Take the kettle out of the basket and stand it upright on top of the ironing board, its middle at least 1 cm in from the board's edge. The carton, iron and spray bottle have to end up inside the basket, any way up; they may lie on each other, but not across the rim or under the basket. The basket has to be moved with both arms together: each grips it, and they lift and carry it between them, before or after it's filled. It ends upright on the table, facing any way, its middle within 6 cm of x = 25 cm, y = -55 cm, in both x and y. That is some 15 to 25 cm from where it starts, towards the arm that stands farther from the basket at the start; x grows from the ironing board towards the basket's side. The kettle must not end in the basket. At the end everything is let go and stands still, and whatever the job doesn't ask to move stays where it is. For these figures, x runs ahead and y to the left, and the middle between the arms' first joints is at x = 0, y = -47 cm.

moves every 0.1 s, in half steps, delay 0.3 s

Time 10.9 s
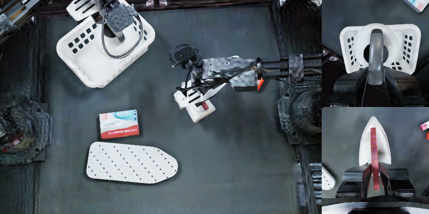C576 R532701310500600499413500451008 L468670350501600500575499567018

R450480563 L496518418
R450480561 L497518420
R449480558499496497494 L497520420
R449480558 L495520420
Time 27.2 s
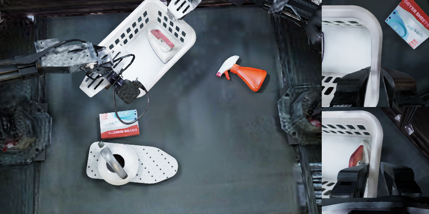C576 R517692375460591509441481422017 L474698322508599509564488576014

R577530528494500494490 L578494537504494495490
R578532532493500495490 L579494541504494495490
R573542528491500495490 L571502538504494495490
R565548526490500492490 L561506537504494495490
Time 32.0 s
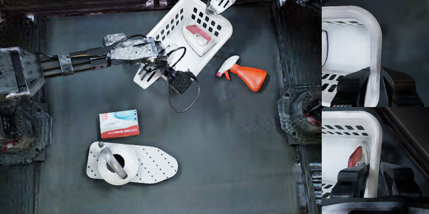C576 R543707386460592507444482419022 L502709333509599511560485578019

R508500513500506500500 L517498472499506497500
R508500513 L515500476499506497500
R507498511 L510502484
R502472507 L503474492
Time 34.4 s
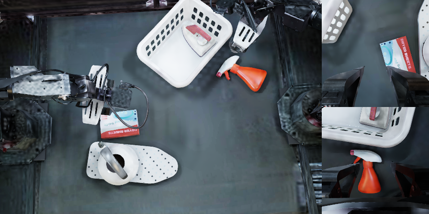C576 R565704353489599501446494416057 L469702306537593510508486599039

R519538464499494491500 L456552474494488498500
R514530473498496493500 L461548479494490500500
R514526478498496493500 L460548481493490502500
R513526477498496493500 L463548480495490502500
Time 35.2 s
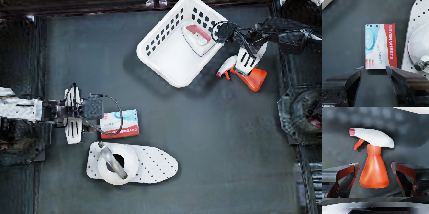C576 R571716343499600499449499414058 L457712295547588508487498599039

R502506494 L477532492
R501504496 L477532492500498506500
R502504494 L475534493500498506500
R502504494 L477532494500498506500
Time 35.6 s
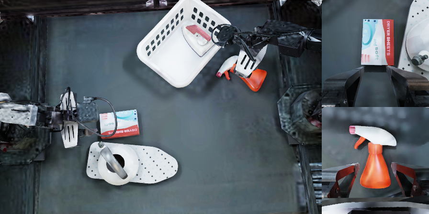C576 R571717342499600499449499414058 L455714293549587508483501599039

R503504497 L480528497499500508500
L483526500501502509500
L484524503501502509500
L484524503503502510500
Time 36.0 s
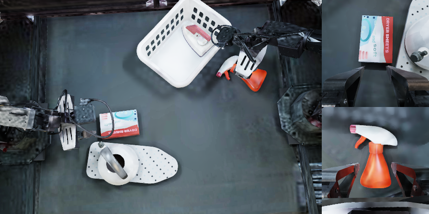C576 R571717341500600499450499413058 L453716292550586508481503598039

L486524503503502510500
L486524503503500510500
L489520502502500507500
L493512502
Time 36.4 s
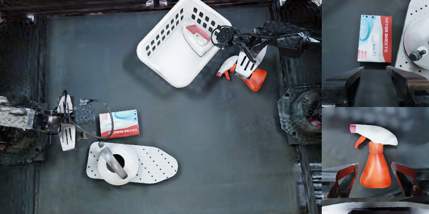C576 R571718341500600499450499413058 L453716292550586507482502598039

L496508501
L497504501
hold
hold
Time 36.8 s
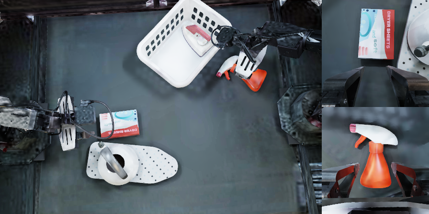C576 R572718341500600499450499413058 L452718292547588508481501598039

hold
R500518500
R498536499
R500550500
R499552502
R499544502
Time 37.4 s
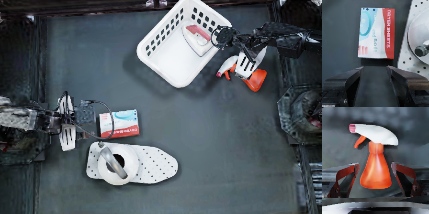C576 R572720341501600499450499413058 L451719292547588508481501598039

R500534500
R500520500
R502510501
R503506497
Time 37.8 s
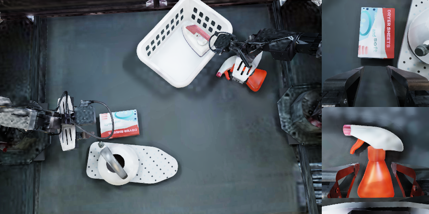C576 R571728341501600499450499413058 L451719292547588508481501598039

R505506498
R505506498499500497460
R505506498499500497460
R505506498499500497460
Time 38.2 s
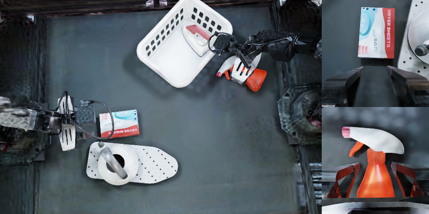C576 R571728341499600500450499413058 L451719292547588508482501598039

R503506497499500497466
R503506497499500497466
R505506498499500497466
R503490497
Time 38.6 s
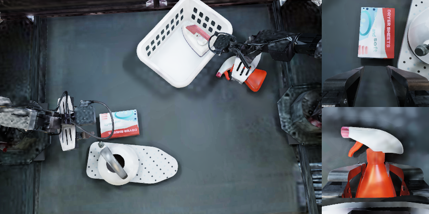C576 R571728341499600500450499413035 L451719292547588508482501598039

R503472497
R503444497
R497420503
R491414507
R491420507
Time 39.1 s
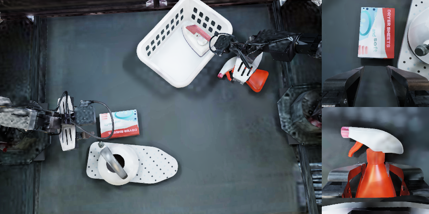C576 R572726340502600498450499413035 L451719292547588508482501598039

R490446509
R490470509
R493484508
R491486507
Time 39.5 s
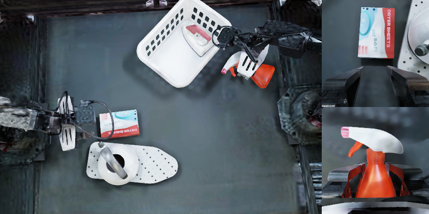C576 R573714340503600498451499413035 L451719292547588508482501598039

R491488507
R491488507
R493490508
R496494505
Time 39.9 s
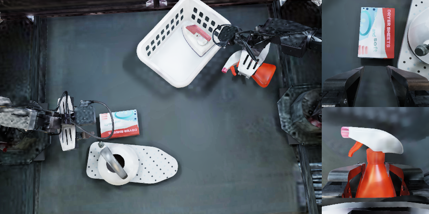C576 R572713340503600498451499413035 L451719292547588508482501598039

hold
hold
hold
R500486500500490500490
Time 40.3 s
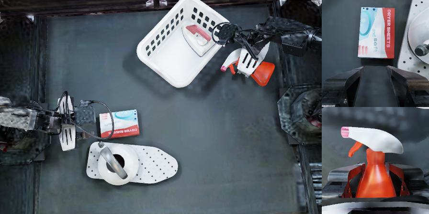C576 R571712341501600499451500413035 L451719292547588508482501598039

R499470502500482500490
R499448502500470500490
R500434500500462500490
R500426500500458500490
R500426500498456499490
R493434502498456499490
